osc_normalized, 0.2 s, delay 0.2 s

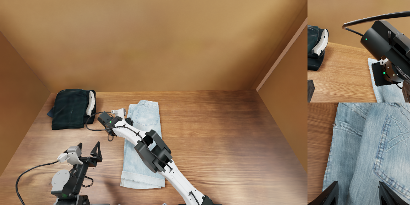R 445 107 62, 68 -24 -70, 5 -93 36, 43. L 242 245 198, 100 -7 -4, -5 -97 24, 93. Camera -41 -67 838, 64 2 -77, 1 -100 -3

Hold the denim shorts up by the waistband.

[-0.004, 0.001, 0.001, 0.000, 0.000, 0.000, 0.09, 0.000, 0.000, 0.000, 0.000, 0.000, 0.000, -1.00]
